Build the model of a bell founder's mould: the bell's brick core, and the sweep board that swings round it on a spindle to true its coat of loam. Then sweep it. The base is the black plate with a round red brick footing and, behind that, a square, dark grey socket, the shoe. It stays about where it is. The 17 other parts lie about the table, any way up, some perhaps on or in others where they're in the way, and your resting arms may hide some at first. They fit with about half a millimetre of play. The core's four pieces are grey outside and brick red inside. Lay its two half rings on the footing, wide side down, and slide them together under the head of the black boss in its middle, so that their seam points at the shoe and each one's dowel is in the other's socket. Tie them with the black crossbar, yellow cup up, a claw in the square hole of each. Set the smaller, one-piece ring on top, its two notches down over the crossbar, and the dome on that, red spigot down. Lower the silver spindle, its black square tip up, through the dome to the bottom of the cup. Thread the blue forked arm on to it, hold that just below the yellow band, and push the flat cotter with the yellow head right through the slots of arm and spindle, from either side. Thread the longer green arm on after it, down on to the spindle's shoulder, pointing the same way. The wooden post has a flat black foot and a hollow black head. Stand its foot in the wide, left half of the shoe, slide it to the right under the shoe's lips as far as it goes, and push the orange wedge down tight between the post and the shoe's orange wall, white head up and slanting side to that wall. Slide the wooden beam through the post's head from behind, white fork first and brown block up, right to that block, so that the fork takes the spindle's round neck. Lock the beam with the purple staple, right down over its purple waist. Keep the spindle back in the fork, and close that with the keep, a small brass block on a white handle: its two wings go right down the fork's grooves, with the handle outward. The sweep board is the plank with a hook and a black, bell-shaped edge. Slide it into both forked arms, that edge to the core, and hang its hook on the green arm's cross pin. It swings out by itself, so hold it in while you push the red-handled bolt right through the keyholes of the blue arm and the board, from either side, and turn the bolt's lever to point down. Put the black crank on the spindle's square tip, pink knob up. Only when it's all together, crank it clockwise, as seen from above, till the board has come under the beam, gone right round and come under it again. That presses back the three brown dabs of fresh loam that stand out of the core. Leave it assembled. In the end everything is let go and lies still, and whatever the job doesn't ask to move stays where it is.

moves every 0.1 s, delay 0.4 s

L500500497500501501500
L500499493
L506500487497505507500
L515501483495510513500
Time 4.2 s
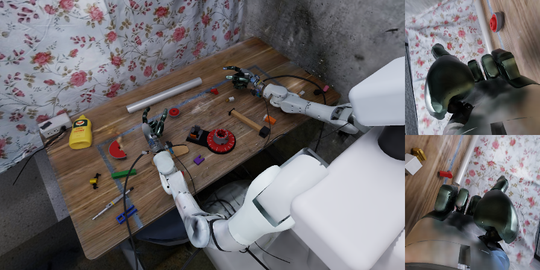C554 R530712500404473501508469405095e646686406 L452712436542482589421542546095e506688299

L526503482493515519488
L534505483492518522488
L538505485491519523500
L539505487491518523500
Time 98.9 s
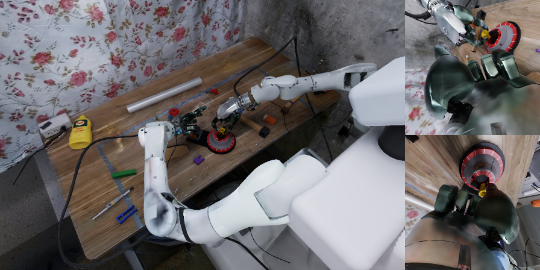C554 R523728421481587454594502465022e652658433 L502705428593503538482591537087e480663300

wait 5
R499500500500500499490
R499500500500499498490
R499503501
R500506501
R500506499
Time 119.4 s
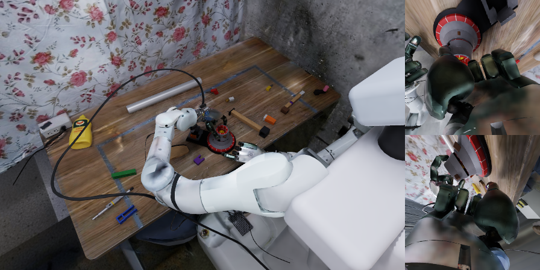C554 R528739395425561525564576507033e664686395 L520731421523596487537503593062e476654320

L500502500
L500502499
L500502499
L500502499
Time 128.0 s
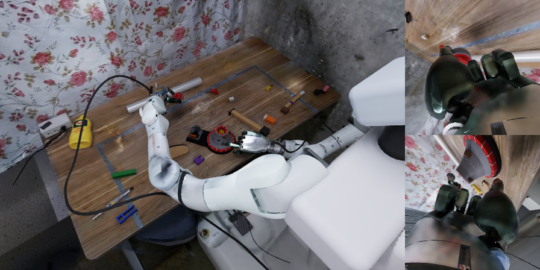C554 R532727404424564508564577493073e672675406 L472714460563572529440521577056e481660325

R496459533482495504500 L517480492507497472490
R496458537481495504500 L518481492507497472490
R496459539480495504500 L519482492506498472490
R495460543480496503500 L520481492506498472490
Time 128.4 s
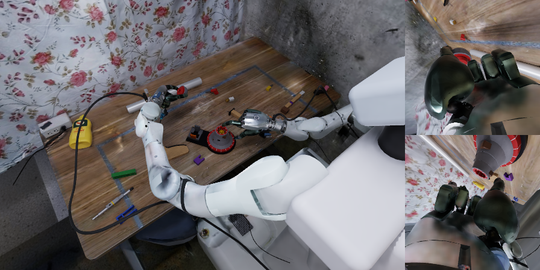C554 R531712418421559483561574472075e675660418 L479702457585535539450537578056e484665321

R495461544479495503500 L520481493507497472490
R493463544478495503500e488501509 L520481493507497472490
R490466546478496502500e483509509 L520482492506498472490
R487467544478496503500 L521482492506498472490
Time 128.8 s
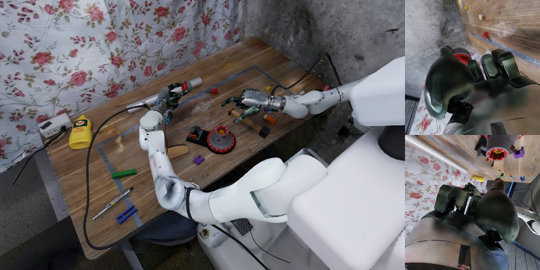C554 R529696432421546461561565454075e674652424 L486692455590495544463546581056e489672317

R484468544478496503500 L521482493507497471490
R479471540478496503500 L522482493507497471490
R476474537478496502500 L522483492506498471490
R479483524485496501500 L520484493506498475490
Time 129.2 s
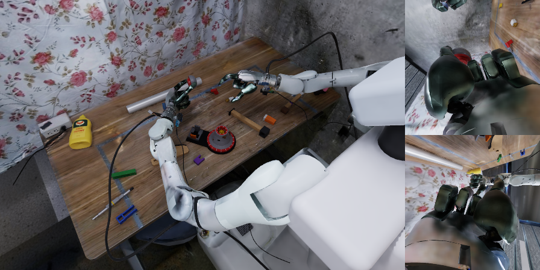C554 R525683446423529444562550440075e667653428 L492683453581461544477549584056e495679313

R482490514491498500500 L517486494505498478490
R487497504495499500500 L513490495504498483490
R491499500497500500500 L511492496503499487490
R495501498 L507496497502499491490
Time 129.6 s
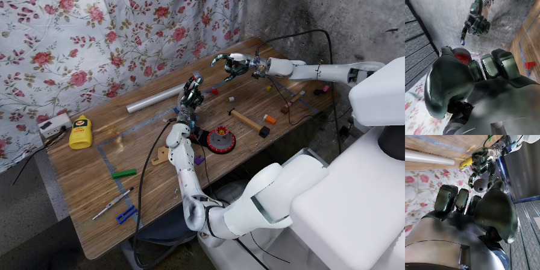C554 R516672459426507433565533431075e655657433 L500674451555427541494546589056e507687309

R497501498 L504497498501500494490
R498500498
R499500498
hold
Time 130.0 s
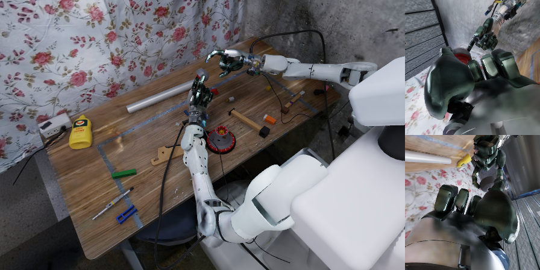C554 R513671460426505433565530430075e651658434 L503671449542418539501543590056e513691308

hold
hold
hold
hold
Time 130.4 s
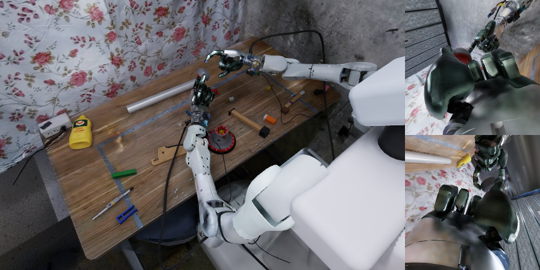C554 R512671459426505433565530430075e651658434 L503671449540417538501543590056e515691308

R493500495
R487500490499500499500
R484499485
R485498486
R488499488
R491499492
R493500493
R493499494
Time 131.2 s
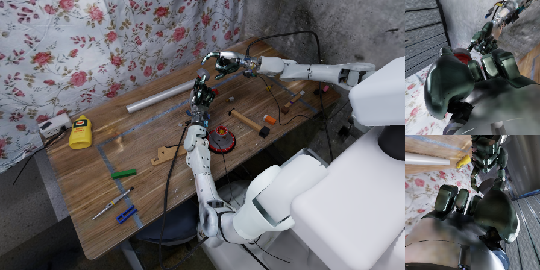C554 R507671456426505433565529430075e650659434 L503671449540417538501543590056e515691307

R494499493
R494499494
R494500494
R494500494
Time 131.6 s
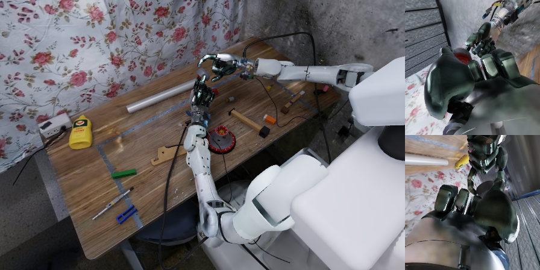C554 R504671453426505433565529430075e648660433 L503671449540417538501543590056e515691307

R496499496
R498498498
R499499500500500500460
R499499500500500500460
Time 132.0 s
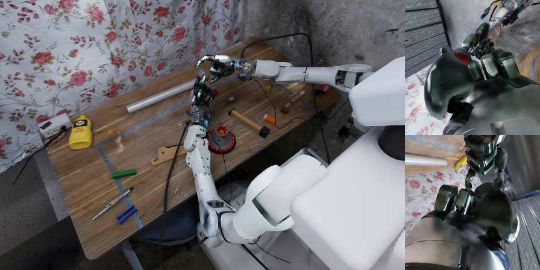C554 R502672451426505433565529430075e647660433 L503671449540417538501543590056e515691307

R500499500500500500460
R500499500500500500460
R500499499500500500460
hold
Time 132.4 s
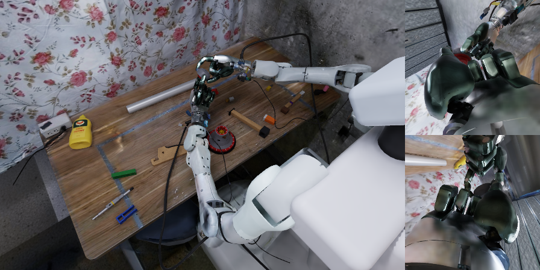C554 R502672451426505433565528430057e647660433 L503671449540417539501543590055e515691307

hold
hold
hold
L501500500500500500525
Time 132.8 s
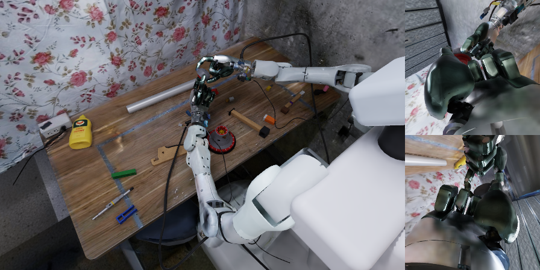C554 R502672451426505433565528430057e647660433 L503670449540417538501543590055e515691307

L501500500500500500525
L500500500500500500520
L500501500500499500505
hold
hold
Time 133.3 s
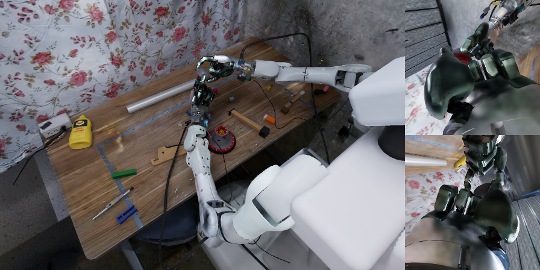C554 R502671450426505433565528430057e647660433 L503670449540417538501542591073e515691307

hold
L496508496
L492516493
L486530488
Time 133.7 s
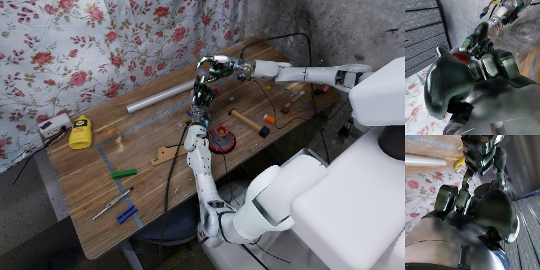C554 R502671450426505433565528430057e647660433 L503671449540417538501542591075e515692307

L481537484
R501497500 L486527490
R501494499501499499490 L492512497
R506497494503497496490
R510499489505496493490 L499498500
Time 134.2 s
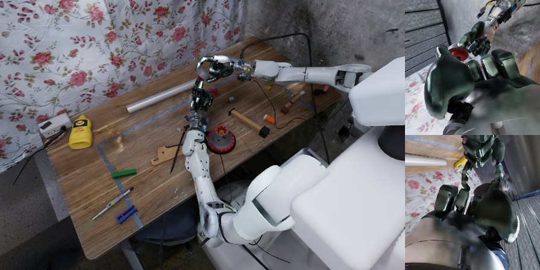C554 R502671450426505433565528430057e648659434 L499681444540417538501542591075e515692307

R521515478510493487490 L499498500
R529528467514490482490 L499498500
R532537464514489480490
R531538463513489481490
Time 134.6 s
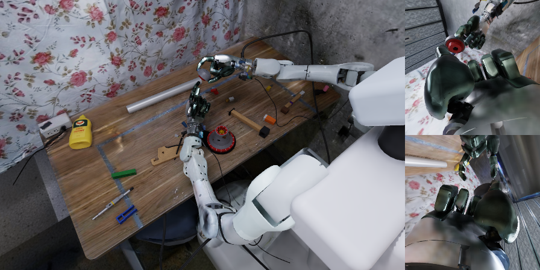C554 R504672449428511431569527432057e651656434 L498682444540417539501543590075e515692307

R528542465512490482490
R526545467512490483490
R519550471511491484490
R512554475510492485490
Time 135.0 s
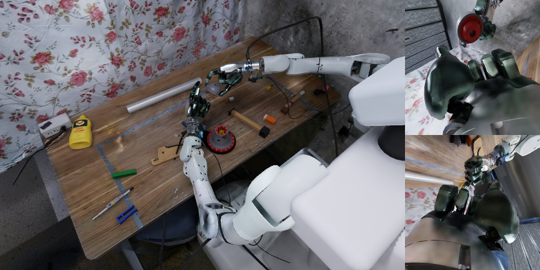C554 R517686437445543428583518448057e659649435 L498682444540417539501542591075e515692307

R503551481507494488490
R498545485505495491490
R497533495503497495490
R498523498501499497490e491513497
